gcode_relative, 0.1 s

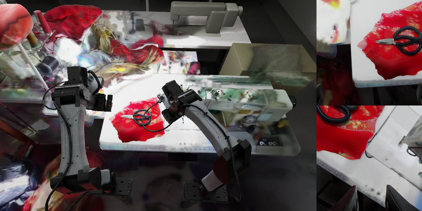R 294 -44 205, 29 14 -95, 63 -78 8, 31. L 271 269 315, 49 0 -87, -2 -100 -1, 98. Camera -134 5 917, 56 2 -83, 5 -100 2

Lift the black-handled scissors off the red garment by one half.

T1 G91 G1 X5.3 Y11.8 Z-5.8 A-0.7 B0.7 C2.3 S30.2
